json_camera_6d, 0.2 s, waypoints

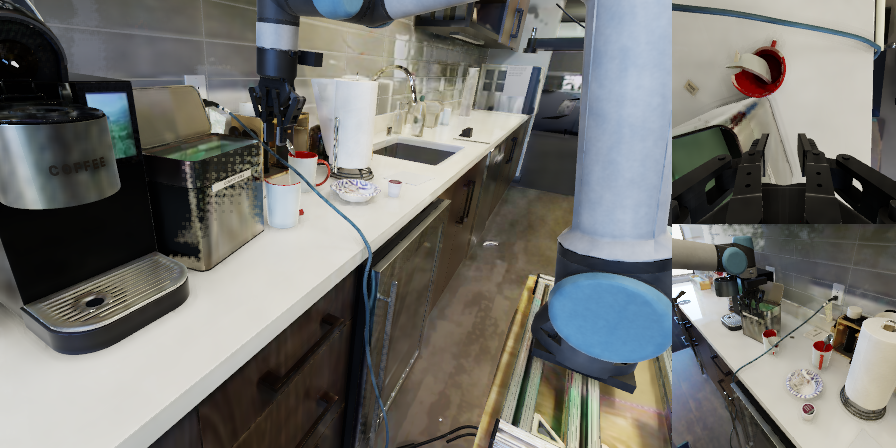R -122 -181 735, -10 89 44, 80 34 -50, 26. Camera 378, 6 -91 -41
{"arm": {"position": [-0.122, -0.181, 0.735], "rotation": [0.597, -0.301, 0.743, 0.796, 0.338, -0.503], "gripper": 0.026}}

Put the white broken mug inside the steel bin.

{"arm": {"position": [-0.096, -0.127, 0.812], "rotation": [0.689, -0.262, 0.676, 0.715, 0.398, -0.575], "gripper": 0.026}}
